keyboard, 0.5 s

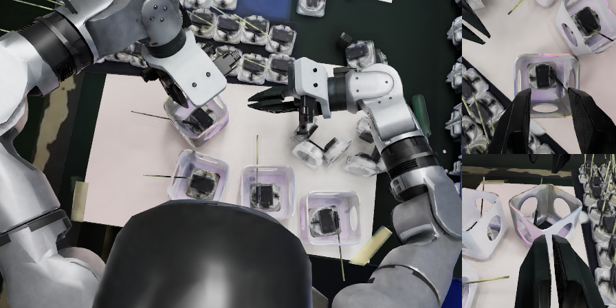R 37 599 189, -95 31 0, 1 2 100, 4. L -51 567 187, 23 93 -30, -78 -1 -63, 29. Camera 703, 0 98 18, 100 0 0

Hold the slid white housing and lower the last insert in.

esc
